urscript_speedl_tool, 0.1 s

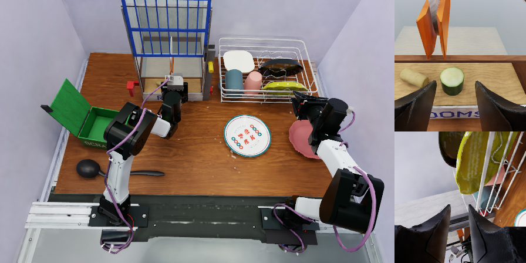R 401 736 566, 0 29 96, 0 96 -29, 24. L -53 841 685, -1 3 100, 100 -1 1, 52. Camera 934, 4 87 48, 100 -5 0

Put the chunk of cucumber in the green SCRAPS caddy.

speedl(in_tool([0.000, 0.000, 0.000, 0.00, 0.00, 0.00]), a=5) # right
rq_move(184) # right
speedl(in_tool([-0.037, -0.001, 0.054, 0.00, 0.00, 0.00]), a=5) # left
rq_move(101) # left
